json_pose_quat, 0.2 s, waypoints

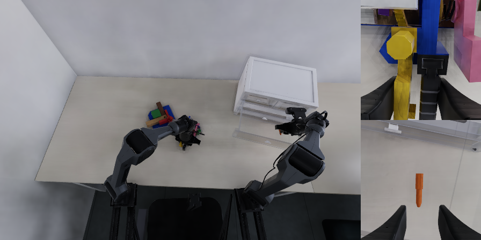R 301 -491 138, 25 0 -97, -5 -100 -1, 32. L 265 11 35, -1 2 -100, -35 -94 -2, 39. Camera -93 13 992, 46 2 -89, 3 -100 -1
{"right": {"position": [0.301, -0.491, 0.138], "rotation": [0.001, -0.992, 0.028, -0.126], "gripper": 0.032}, "left": {"position": [0.265, 0.011, 0.035], "rotation": [0.010, -0.984, 0.179, 0.006], "gripper": 0.039}}

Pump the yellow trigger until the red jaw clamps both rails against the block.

{"right": {"position": [0.301, -0.491, 0.139], "rotation": [0.001, -0.992, 0.027, -0.126]}, "left": {"position": [0.272, 0.018, 0.038], "rotation": [0.001, -0.984, 0.178, 0.000], "gripper": 0.066}}
